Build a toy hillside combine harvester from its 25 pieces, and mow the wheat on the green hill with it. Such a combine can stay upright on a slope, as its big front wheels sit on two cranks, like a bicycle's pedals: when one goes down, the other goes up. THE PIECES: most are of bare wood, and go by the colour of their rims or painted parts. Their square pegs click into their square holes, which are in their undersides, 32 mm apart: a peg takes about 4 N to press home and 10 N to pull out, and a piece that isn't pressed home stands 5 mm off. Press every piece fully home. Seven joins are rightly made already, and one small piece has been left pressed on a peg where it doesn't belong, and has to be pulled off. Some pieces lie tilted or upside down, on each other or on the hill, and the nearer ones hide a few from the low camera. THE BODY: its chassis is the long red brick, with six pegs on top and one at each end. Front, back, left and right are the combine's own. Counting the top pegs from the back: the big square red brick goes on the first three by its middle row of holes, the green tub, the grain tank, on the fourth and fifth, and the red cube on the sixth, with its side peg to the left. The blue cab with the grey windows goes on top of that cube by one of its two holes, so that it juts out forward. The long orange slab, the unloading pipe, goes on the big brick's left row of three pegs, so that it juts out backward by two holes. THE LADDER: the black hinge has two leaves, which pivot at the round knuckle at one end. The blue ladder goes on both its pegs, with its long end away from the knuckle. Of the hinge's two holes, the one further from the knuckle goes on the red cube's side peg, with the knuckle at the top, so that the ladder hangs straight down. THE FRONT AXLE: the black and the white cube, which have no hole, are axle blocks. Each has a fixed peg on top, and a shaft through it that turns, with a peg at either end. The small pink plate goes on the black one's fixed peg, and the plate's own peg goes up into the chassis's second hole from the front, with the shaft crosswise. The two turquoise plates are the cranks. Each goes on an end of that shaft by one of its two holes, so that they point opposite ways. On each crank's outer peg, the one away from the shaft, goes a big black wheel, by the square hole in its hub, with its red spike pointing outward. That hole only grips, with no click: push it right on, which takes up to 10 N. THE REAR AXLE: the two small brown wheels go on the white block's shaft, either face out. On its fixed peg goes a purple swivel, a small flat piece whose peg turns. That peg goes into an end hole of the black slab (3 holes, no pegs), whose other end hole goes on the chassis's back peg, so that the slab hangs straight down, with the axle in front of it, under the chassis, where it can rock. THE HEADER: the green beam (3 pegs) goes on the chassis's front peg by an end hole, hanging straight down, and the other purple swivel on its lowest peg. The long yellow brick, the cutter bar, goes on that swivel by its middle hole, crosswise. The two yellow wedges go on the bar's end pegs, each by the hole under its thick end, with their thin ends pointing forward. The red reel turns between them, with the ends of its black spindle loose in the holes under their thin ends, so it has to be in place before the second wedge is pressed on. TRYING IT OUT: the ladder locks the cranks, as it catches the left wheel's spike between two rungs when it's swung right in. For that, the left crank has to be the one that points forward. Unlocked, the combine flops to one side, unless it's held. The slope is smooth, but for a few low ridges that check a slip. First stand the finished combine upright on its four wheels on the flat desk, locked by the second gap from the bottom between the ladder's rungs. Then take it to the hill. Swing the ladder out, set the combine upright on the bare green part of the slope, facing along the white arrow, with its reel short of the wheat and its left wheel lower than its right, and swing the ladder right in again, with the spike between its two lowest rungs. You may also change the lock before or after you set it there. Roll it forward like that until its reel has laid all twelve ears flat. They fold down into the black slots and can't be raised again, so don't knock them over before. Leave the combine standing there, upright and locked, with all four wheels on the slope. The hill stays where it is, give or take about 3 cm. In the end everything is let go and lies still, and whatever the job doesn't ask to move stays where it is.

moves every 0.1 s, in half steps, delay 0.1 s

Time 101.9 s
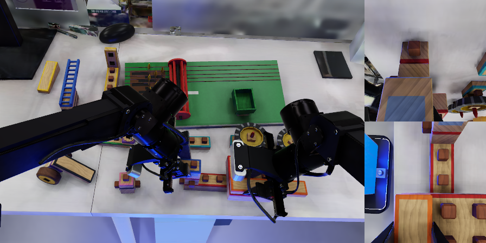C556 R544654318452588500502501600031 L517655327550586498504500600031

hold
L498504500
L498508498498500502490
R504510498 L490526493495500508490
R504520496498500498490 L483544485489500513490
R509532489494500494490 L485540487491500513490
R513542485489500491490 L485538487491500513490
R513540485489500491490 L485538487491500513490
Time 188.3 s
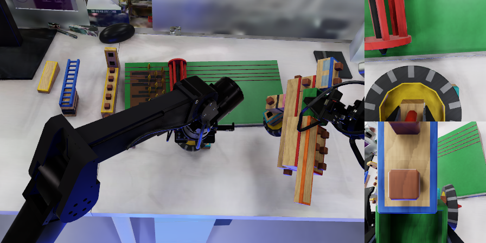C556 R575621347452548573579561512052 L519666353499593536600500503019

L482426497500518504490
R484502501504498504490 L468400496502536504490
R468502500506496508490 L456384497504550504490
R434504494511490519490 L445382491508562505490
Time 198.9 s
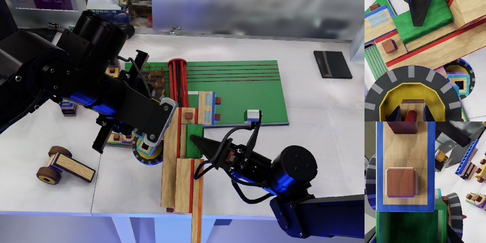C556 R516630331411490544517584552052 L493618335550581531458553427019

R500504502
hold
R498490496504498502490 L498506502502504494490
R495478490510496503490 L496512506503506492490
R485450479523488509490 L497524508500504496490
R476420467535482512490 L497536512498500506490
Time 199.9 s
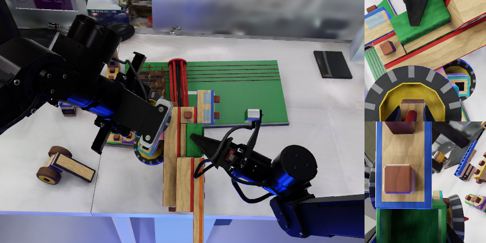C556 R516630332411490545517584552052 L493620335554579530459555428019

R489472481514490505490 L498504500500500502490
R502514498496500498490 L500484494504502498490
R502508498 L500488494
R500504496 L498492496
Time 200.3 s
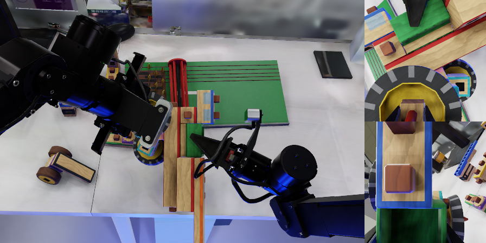C556 R516630332411490545517584552052 L493620335554579530459556428019

L498494500
L498494500
L498494500
L498494500
L500494500
R500504500 L500496502
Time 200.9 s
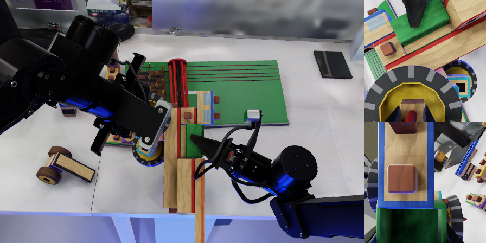C556 R516630331411490544517584552052 L493619334554579530459556428019

R500506500 L500496502
R500504502 L500496502
R500504502
R500504502
R500504502
hold
L500498502500500500514
L500498502500500500514
L494490498500500498512
R502502504 L491484491
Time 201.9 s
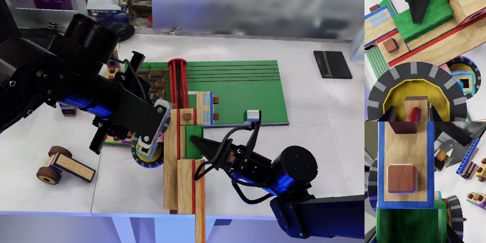C556 R516630331410490543516584553052 L492619335553579531459556428031

L479472483496500500500
R502502504 L472468476
R506504506496502500490 L461500482489494509514
R510504507492502502490 L457536491481488517514
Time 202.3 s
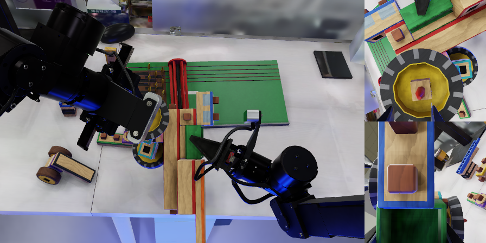C556 R516630331410490543516584553052 L488614334552579533460556428035

R537510520477506509490 L450580499474480528515
R562514530461510514490 L446606505470474532508
R591518538443516524490 L438618502468472536500
R605518539432516530490 L436616496470472538500
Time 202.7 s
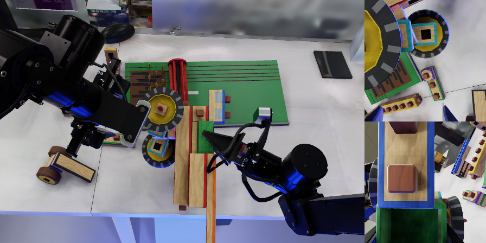C556 R524632335413492548513592538052 L478627335533590528461539417052

R604518534426518535490 L429608486470472540500
R596518526426518539490 L427604481471472542500
R556520523429518543490 L424596475473474542500
R521522521431516544490 L424590471474476540500
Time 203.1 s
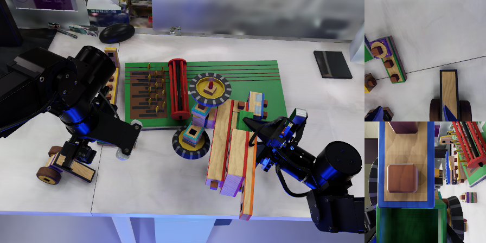C556 R543635342422498562494600497052 L464646334503599516469516406053

R481522521433518546490 L440564472480482529500
R461524524433522546490 L456544475483488521500
R451524521437526546490 L479522481489494511500
R453524519441526544490 L491514485490496505500
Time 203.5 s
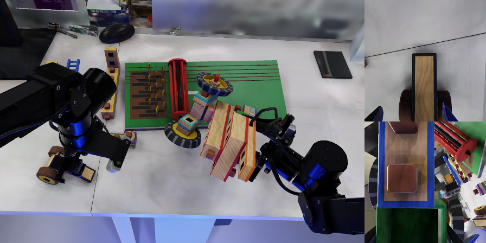C556 R538640345429505571466585460052 L454656331485599507477503403053

R469518516454522535490 L499508486492498501500
R481510511468518526490 L499506486494498500500
R493500508485510515490 L499506486494498500500
R498494506496506506490 L499506486494500500500
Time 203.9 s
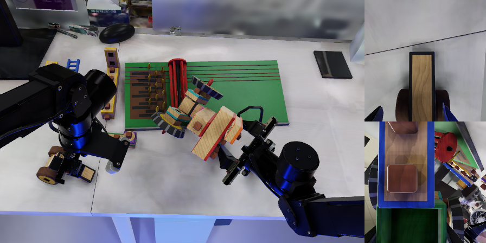C556 R532644346437513577446564445052 L453656330484598506478502403053

R500490502 L499504488
R500490502 L501502492
R498490502 L502502496
R500490502
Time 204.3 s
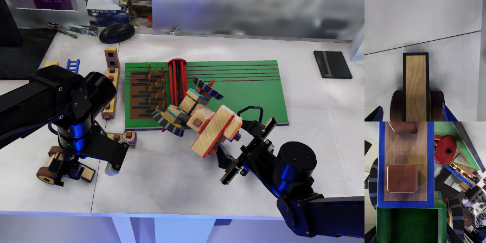C556 R532645347439514578444562445052 L453657329483599504478500402053

R500490500
R498490500
R498492500
R500492500 L500510500
R500494500 L498520502
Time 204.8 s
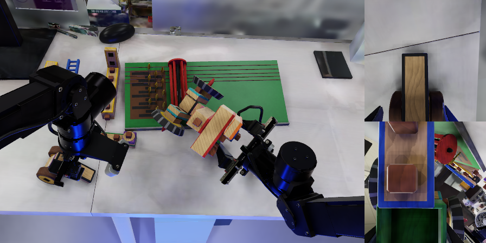C556 R532644347439513578444562445052 L453657329483599504478500402053

L498532504
L498536504
L496534504504500500500
L498520506
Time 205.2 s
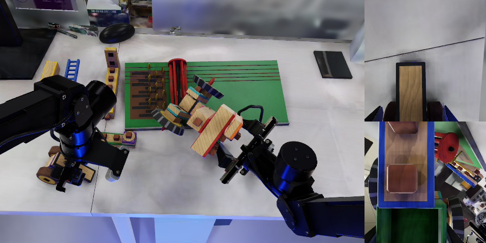C556 R532644347439512578444563446052 L453663328483599503478500402053

L499514508
L499514508
L496518504
L496518504
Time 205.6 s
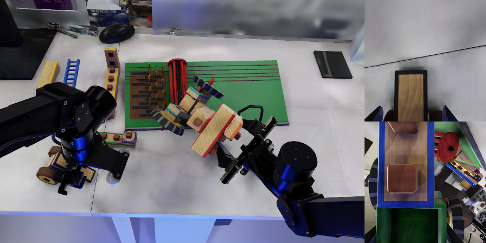C556 R532644347438512578444563446052 L453666329484599505478501402053

L496512504
L496512504
L496514504
L496512504
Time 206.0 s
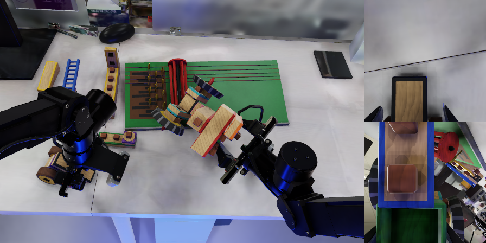C556 R532644347438512578444563446052 L452669329484599505478501402053

L498506504
L498502504
L498502504500500500460
L498500502500500500460
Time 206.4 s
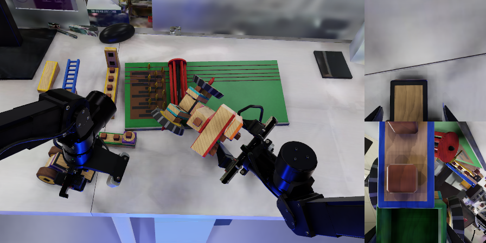C556 R532644347438512578444563446052 L452670329484599505478501402046

L498500502500500500461
L500500502500500500470
L500500502500500500470
L500500502500500500470
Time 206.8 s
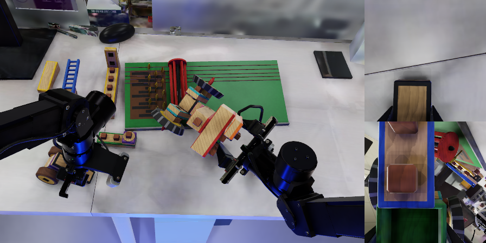C556 R532644347438512578444563446052 L452670329484599504478501402031

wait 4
L500490500
L500478500
L510456503504504498490
L522438507506506494490
L549426515511514483490
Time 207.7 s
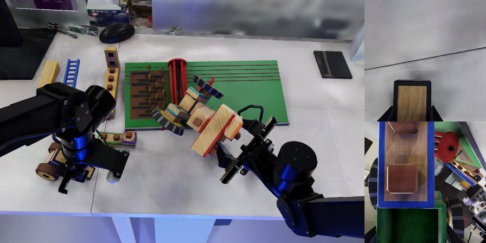C556 R532644347438512578444563446052 L453665330485599506477502403031

L567424518512520475490
L579420517516526471490
L585418515518528469490
L587412509518530469490
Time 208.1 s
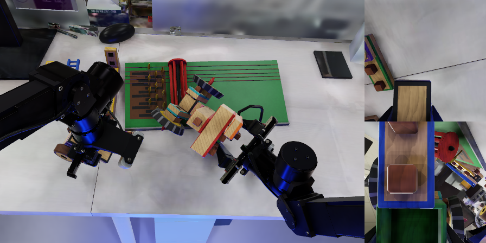C556 R532644347438512578444563446052 L466652335503599516466516407031

L585410507518530469490
L580404499518530469490
L578402493518530469490
L575398483520532469490
